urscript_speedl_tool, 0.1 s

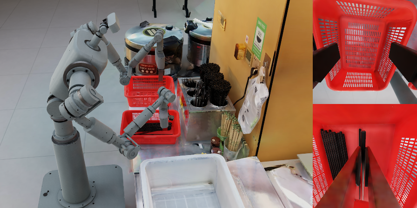R 51 1241 1557, 7 98 19, 0 19 -98, 5. L 22 1123 1985, 0 100 -1, 14 -1 -99, 88. Camera 1320, 0 56 83, 100 0 0

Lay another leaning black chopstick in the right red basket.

speedl(in_tool([0.012, 0.000, 0.045, -0.13, 0.05, -0.03]), a=5) # right
rq_move(253) # right
speedl(in_tool([0.000, 0.000, 0.000, 0.00, 0.00, 0.00]), a=5) # left
rq_move(1) # left
